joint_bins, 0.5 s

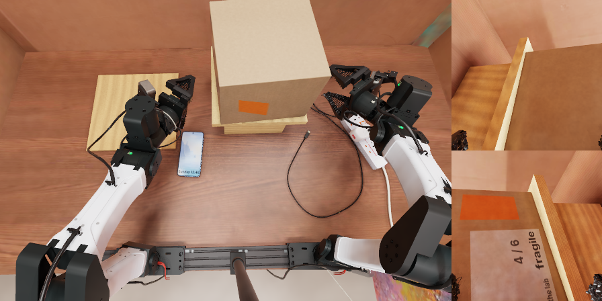R joints -18 90 56 6 -50 63, 442 -265 219, 79 53 -30, -18 -25 -95, 93. L joints -11 80 44 17 14 -74, 421 121 219, 85 -44 -31, 18 -31 93, 93. Camera 65 30 784, 32 -1 -95, -3 -100 0

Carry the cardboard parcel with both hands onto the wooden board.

133 151 148 131 116 154 255 128 153 146 137 141 98 255
